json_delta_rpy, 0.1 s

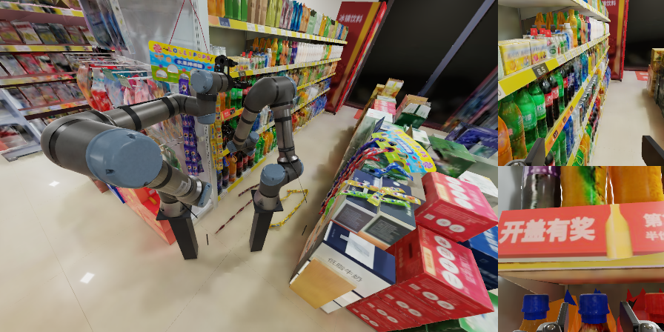R 547 14 794, 56 74 37, 80 -60 0, 50. L 334 -84 1139, 84 -50 -19, -51 -86 0, 88. Camera -576 3 1346, 75 -17 -63, -14 -99 9

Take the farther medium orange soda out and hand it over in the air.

{"right": {"position": {"x": 1.7, "y": 2.2, "z": 0.2}}}
